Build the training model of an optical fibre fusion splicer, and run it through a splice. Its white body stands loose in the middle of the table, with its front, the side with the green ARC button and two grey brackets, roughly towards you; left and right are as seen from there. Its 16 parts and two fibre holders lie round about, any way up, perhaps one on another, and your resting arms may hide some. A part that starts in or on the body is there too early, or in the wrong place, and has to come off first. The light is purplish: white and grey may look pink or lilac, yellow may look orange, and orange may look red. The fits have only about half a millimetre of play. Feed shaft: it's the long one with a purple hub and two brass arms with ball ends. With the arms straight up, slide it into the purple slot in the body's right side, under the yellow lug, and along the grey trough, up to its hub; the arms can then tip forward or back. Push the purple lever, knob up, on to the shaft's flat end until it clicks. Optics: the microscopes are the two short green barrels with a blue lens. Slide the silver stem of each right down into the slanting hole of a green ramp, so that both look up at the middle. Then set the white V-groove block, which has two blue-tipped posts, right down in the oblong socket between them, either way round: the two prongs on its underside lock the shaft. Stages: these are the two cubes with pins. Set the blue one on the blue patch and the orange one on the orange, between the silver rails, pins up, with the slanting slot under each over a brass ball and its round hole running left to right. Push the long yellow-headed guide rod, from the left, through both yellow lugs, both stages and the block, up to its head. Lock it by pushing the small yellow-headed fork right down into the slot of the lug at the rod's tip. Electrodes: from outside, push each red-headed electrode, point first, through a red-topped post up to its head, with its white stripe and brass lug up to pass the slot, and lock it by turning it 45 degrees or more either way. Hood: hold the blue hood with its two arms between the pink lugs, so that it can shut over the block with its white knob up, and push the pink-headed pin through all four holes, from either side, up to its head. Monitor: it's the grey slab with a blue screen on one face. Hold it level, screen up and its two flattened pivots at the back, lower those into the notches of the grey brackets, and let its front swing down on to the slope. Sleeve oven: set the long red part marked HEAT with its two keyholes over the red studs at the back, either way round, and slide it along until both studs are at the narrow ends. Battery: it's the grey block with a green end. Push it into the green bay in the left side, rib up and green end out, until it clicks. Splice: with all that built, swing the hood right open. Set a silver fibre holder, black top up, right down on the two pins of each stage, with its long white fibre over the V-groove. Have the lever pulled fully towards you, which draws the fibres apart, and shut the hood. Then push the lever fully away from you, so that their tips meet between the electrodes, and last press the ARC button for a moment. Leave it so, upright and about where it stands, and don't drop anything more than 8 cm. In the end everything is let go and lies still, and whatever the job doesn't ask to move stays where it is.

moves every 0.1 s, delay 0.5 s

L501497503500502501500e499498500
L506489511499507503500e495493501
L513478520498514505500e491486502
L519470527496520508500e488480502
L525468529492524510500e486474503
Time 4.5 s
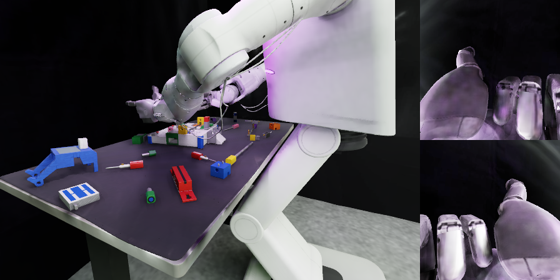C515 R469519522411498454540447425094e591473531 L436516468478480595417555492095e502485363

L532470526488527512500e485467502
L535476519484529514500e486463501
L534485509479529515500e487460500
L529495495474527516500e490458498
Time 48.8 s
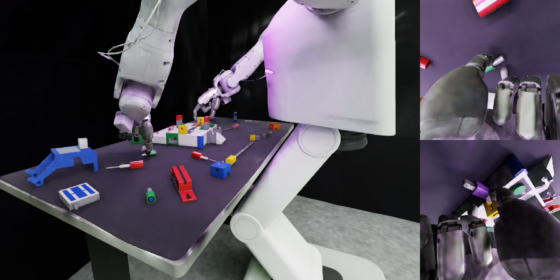C515 R492546505490596475595502469034e580448533 L446557417499600501439498579024e491447360

L499503500
L500503500
L500502501
hold
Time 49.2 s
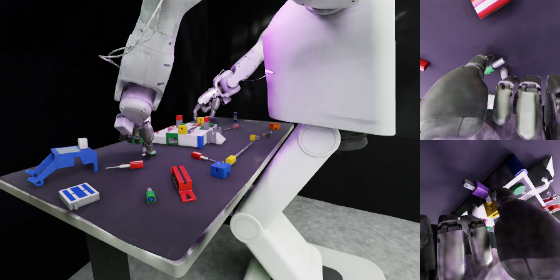C515 R492546505490596475595502469034e580448533 L446558417499600501439499580024e491448360

hold
hold
hold
L500500500499500500477
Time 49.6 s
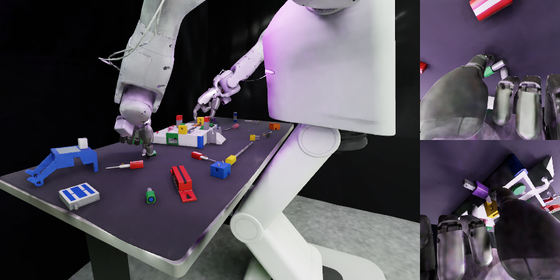C515 R492546505490596475595502469034e580448533 L446560417499600501439499579024e491449361

L500500500499500500477
L500500500500500500494
L500500499500500500494
L500500499500500500494
L500494500
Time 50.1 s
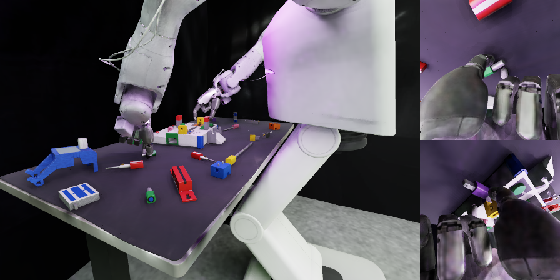C515 R492546505490596475595502469034e580448533 L446560418499600501439499579008e491449361

L500488500
L499492500
L499492499
L500488499
L500486500
L500487500
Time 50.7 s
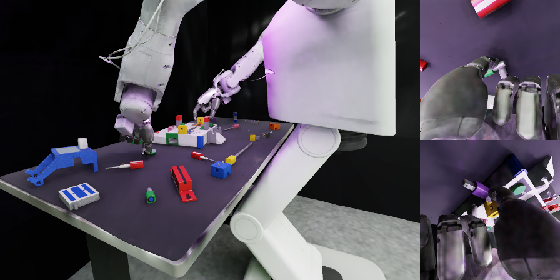C515 R492546505490596475595502469034e580448533 L446557418499600501439499579008e491447360

L500493499
hold
hold
hold
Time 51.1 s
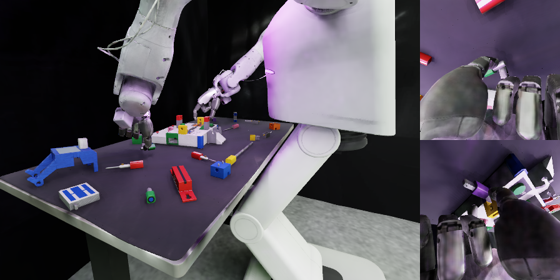C515 R492546505490596475595502469034e580448533 L446553418499600501439499579008e492444358

hold
L503499507503499500494e500501500
L510495528510496498494e500505498
L517486552520492496494e500511497
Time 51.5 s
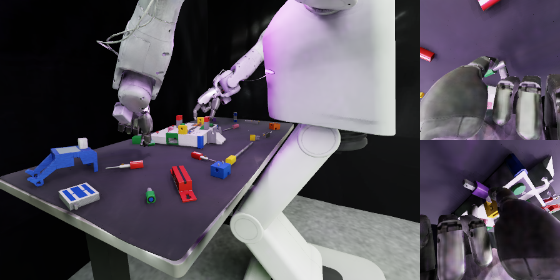C515 R492546505490596475595502469034e580448533 L446551418499600501439499579008e492443357

L521475566528487494494e501515495
L521464570532482492494e502518493
L518453565533478489494e502519493
L512446555533476487494e503519492
L505446540530475485494e504518492
L500451526526476484494e504516492
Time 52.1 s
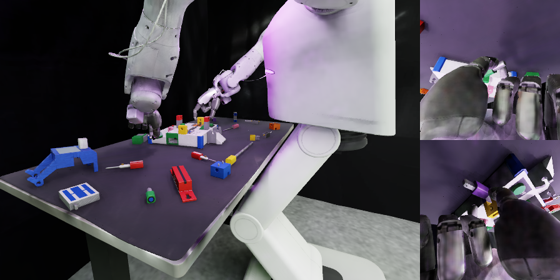C515 R492546505490596475595502469034e580448533 L452545438502596528430481569008e492447356

L497459514521480485494e504513492
L498471506515485488494e504510493
L498484501509491492494e502506496
L499495500503497497494e501502498
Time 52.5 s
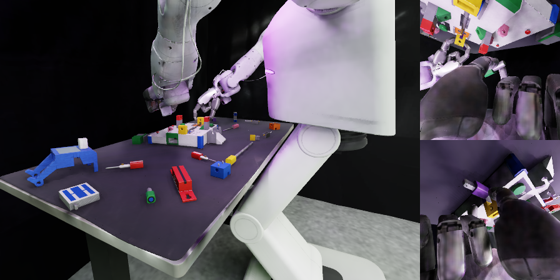C515 R492546505490596475595502469034e580448533 L458522463500570571408472527008e493454353

hold
hold
hold
hold
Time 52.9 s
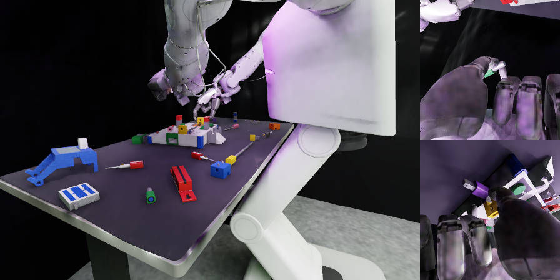C515 R492546505490596475595502469034e580448533 L457509467493552585401486500008e495459350

R497479508498506501500e508490504
R493440520496516502500e525472511
R494432521496517502500e529471511
R498465510498508502500e516486505
R500493502
hold
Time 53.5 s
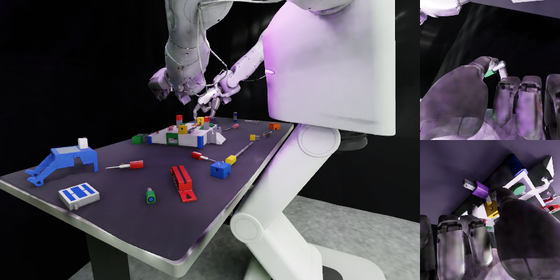C515 R491542506489596474594501465034e583446533 L457509467492552585401486499008e495459350

hold
hold
R494497495497501501500e497502499
R480488479490503504500e491506497
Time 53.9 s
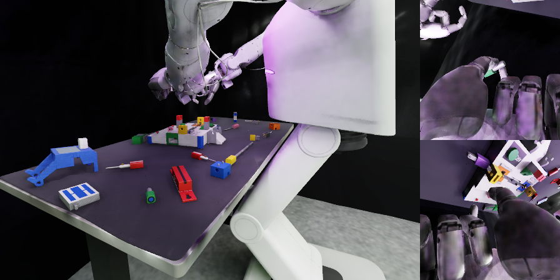C515 R490525511483595472588502452034e589439536 L457509467492552585401486499008e495459350

R465477459482506507500e484512494
R456467445475508508500e479517492
R454460440470510508500e478520490
R457457443468511507500e478522488
R465460453470509505500e482521489
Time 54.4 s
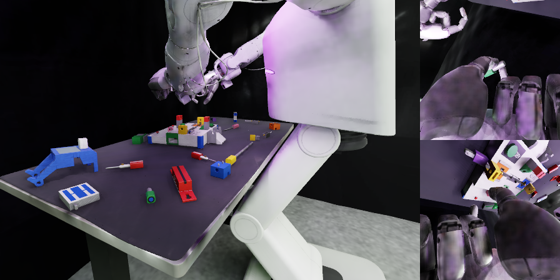C515 R486523507479592466586501450034e587441535 L457509467492552585401486499008e495459350

R473468465474508503500e486518490
R485481480484505501500e491511494
R495494492495501500500e497504498
hold
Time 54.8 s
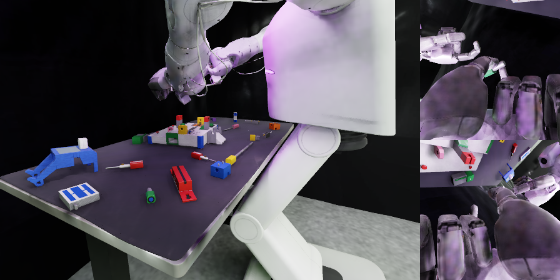C515 R466505483462567436578487439034e579448532 L457509467492552585401486499008e495459350

hold
hold
hold
R500503498500501501500
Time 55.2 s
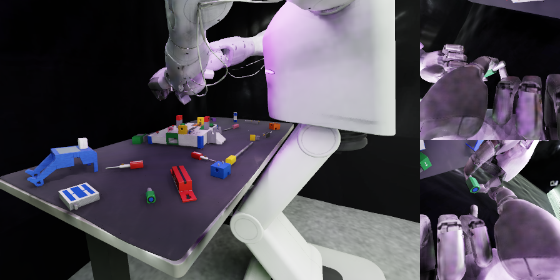C515 R459496474455548425574473439034e575453529 L457509467492552585401486499008e495459350

R500506497
R500507496499501501500
R499506497
R499505497500501501500
R499504497
R500504497500500501500
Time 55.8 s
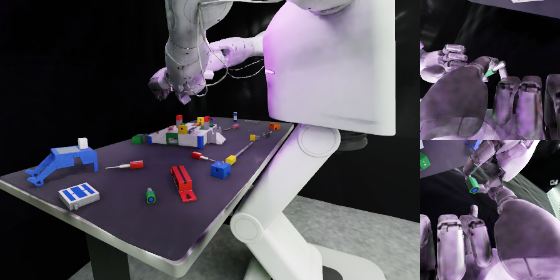C515 R459497473454548425574474438034e574454528 L457509467492552585401486499008e495459350

R500504498
R499504498
R499503498
R500502498
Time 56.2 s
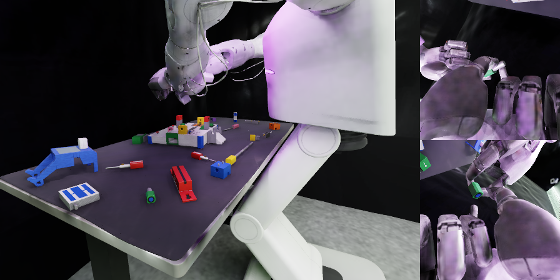C515 R459499472453547426573475437034e574456528 L457509467492552585401486499008e495459350

R499502498
R499503498
R500503498
R500502498
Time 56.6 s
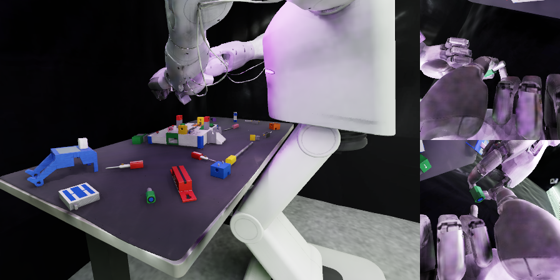C515 R458501471452547425574475437034e573457527 L457509467492552585401486499008e495459350

R499502498
R499503498
R500503498
R500502499
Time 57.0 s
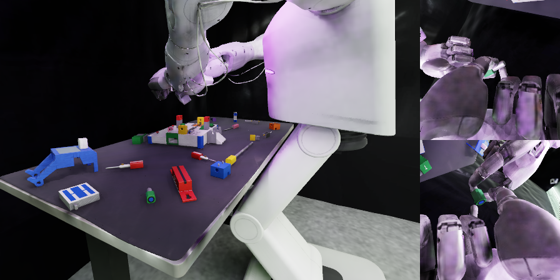C515 R458502470452547426574475437034e573457527 L457509467492552585401486499008e495459350

R499502499
R499501499
hold
hold
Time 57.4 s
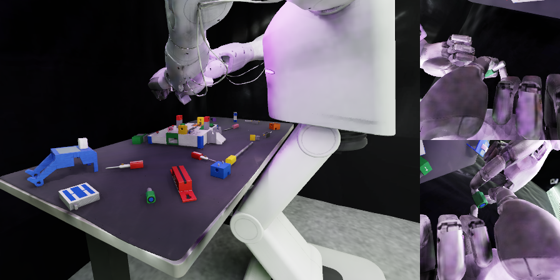C515 R458503469452547426574475437034e572458526 L457509467492552585401486499008e495459350

hold
R500500500500500501471
R500500500500500500471
R500501500500500500492
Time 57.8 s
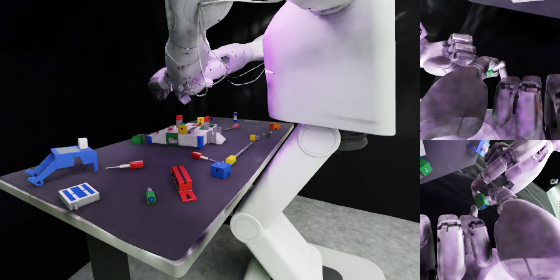C515 R458504469452547425574475437034e572458526 L457509467492552585401486499008e495459350

R500501499500500500494
R500500499500500500494
R500500500500500500494
hold
hold
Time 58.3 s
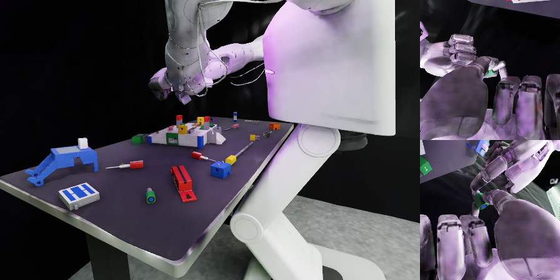C515 R458504469452546426574475437014e572458526 L458509467493552585401486500008e495459350

hold
hold
L500499500500500500521
L500500500500500500521
L500500500500500500515
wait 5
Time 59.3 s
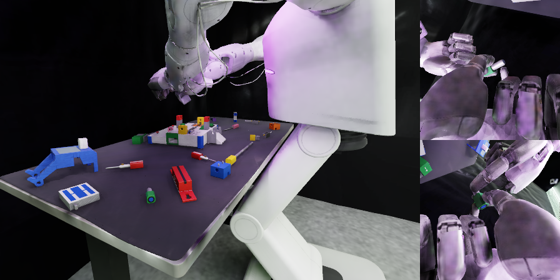C515 R458504469452546426574475437014e572458526 L457509467492552585401486499024e495459350

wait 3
L499503488e503498491
L498508467e509495476
L497508463e510495474
L497503481e506498487
L499500496
hold
hold
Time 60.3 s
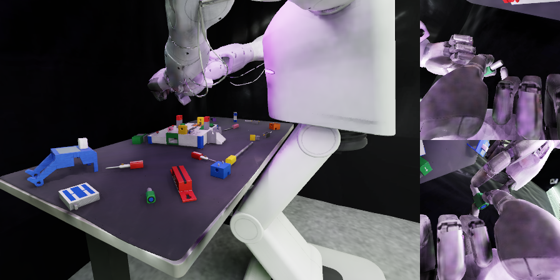C515 R458504469452546426574475437014e572458526 L457510461493552585401486500025e496459347

hold
R500498500502499501490e500499500
R499493501506497506490e500494501
R499487503512493511490e500488502
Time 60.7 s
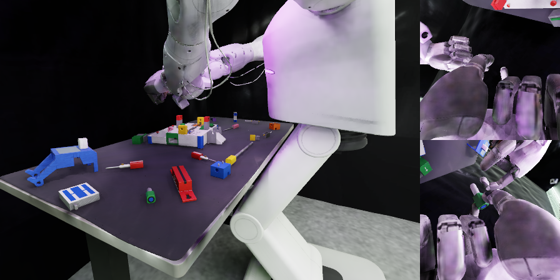C515 R458504469452546426574475437014e572458526 L457511456492552585401487499025e498458342

R500482503518489515490e500484503
R502479502522486518490e501480503
R505478501525482520490e501477503
R510481500528479519490e502475503
R515486501530478518490e504473502
R519492502530477516490e505474502
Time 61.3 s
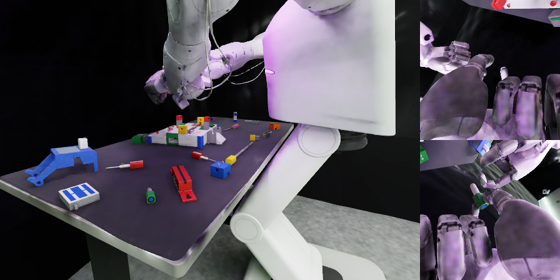C515 R458499470452552429582498443014e572453527 L457511456492552585401486499025e498458342

R521498506529477513490e505475501
R522504510527478510490e506477501
R522506512525480507490e506479500
R519507513521484505490e506483500
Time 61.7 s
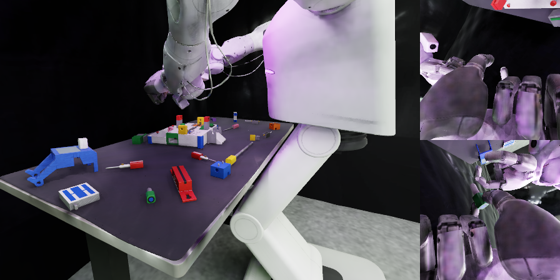C515 R462491469455566440589541479014e573444528 L457511456492552585401486499025e498458342

R515506512516489503490e505487500
R509503508509494501490e503492500
R503500504503497501490e501497500
hold
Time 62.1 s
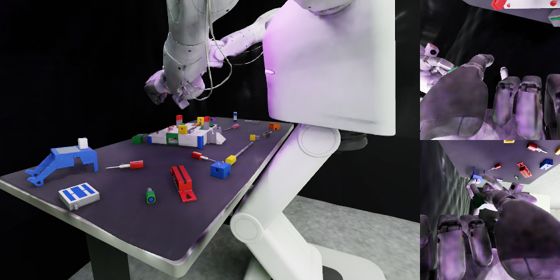C515 R473493472461582457580553529014e575434528 L457511456492552585401486499025e498458342

hold
hold
hold
R500511499503499499490e495502497
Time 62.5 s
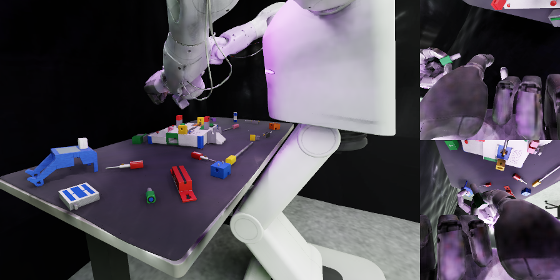C515 R477495476463586465574550546014e576430528 L457511456492552585401486499025e498458342

R500539498511493499490e483509491
R503568495519486499490e470518482
R508583491524480498490e464524476
R511581488524478498490e465527472
R512567488519479499490e472525474
R508541491511486500490e483516483
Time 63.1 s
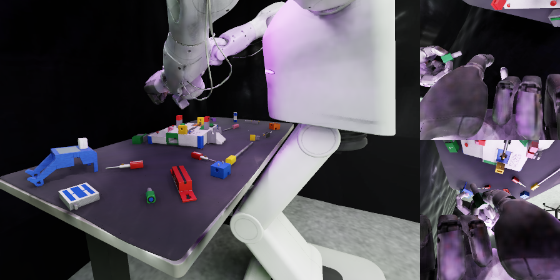C515 R477502476465589471571546553014e573432525 L457511456492552585401486499025e498458342

R503516496504495500490e493507493
R500502499
R500500500
hold
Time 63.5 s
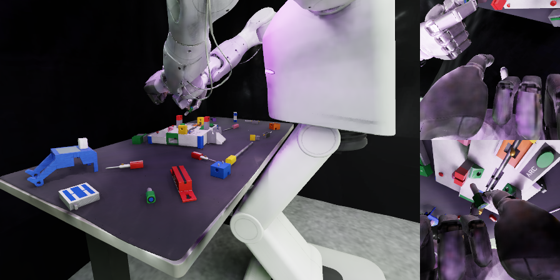C515 R481536473472596493551521584014e561440517 L457511456492552585401486499025e498458342

hold
L501500503499503501500e499499502
L505502511496510505500e495495508
L509504518492520510500e492490515
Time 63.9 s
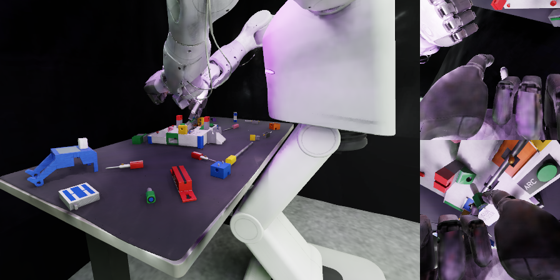C515 R482540472472596495547518587014e558443514 L457511456492552585401486499025e498457343

L512507519488527512500e490484520
L512510514485529513500e490480523
L509510506484529512500e491478522
L504509498483526510500e493478520
L500506494486519507500e496482516
L500503495492511504500e498488510
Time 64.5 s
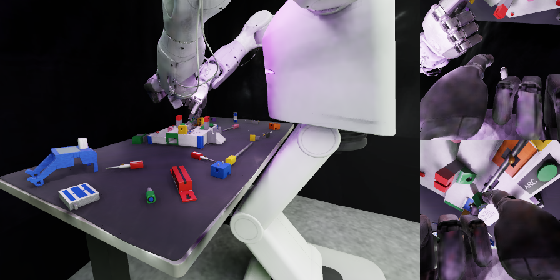C515 R482540472472596495547518586014e558443514 L460514462508561578407476528025e495453348

L500501498497504501500e499495504
hold
hold
hold
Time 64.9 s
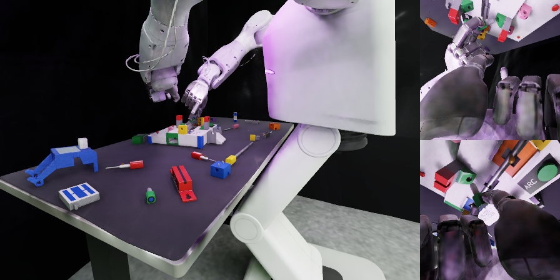C515 R482540472472596495547518586014e558443514 L462518461523580556429475565025e492446355

hold
R499501500
R498502501
R498502500
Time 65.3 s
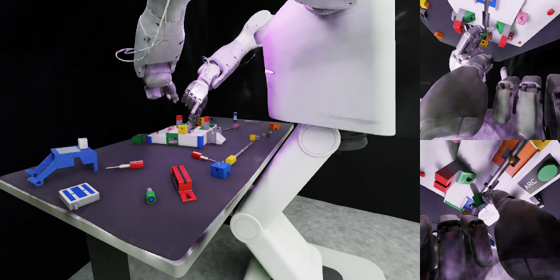C515 R482540472472596495547518586014e558444514 L462518461524581553431476569025e492444357

R498502500499500500490
R498502501
R498502501
R498502500499501500490
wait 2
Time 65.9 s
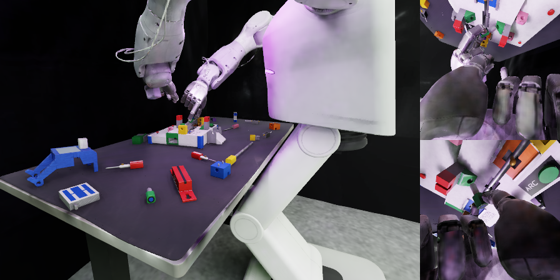C515 R481540472472596495547519586014e558444514 L462518461524581553431476569025e492444357

hold
hold
hold
R499501500
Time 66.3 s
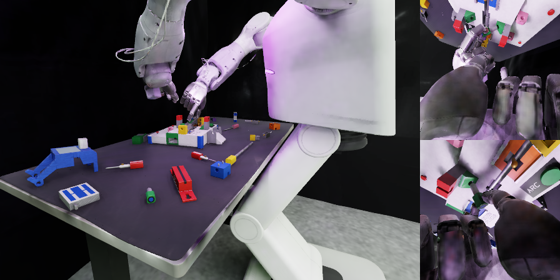C515 R481541473472596494548519586014e558446513 L462518461524581553431476569025e492444357

R498502501
R499502500
R499502500
R498502500
R498502500
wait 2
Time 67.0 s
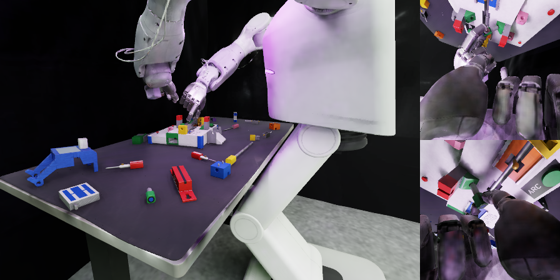C515 R480542473472596494548520585014e557446513 L462518461524581553431476569025e492444357

hold
hold
R499501501
R498503501
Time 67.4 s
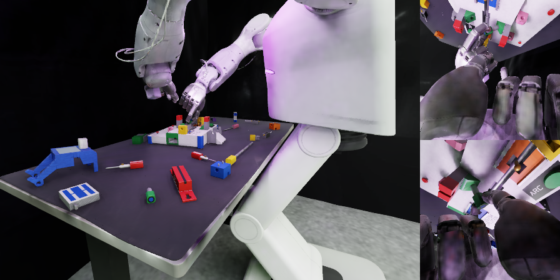C515 R479542473472596494548520585014e557447513 L462518461524581553431476569025e492444357

R498502501
R498502501499499500490
R498503501
R498503501
R498502500
R498502500
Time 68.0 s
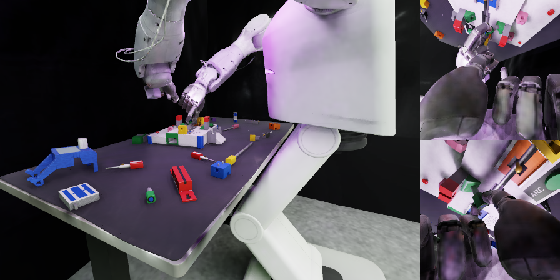C515 R479543473472596494548520585014e557448512 L462518461524581553431476569025e492444357

R498503501
R498502501
R498502500
R498502500
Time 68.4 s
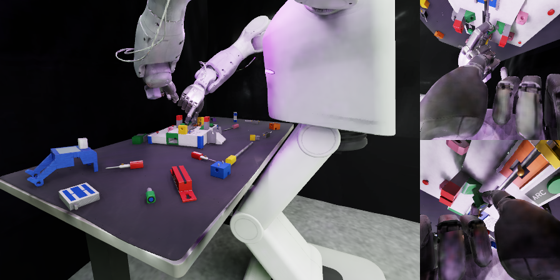C515 R478544473472596493547520586014e556450511 L462518461524581553431476569025e492444357

R498502500
R499502501
R499502501
R498502501
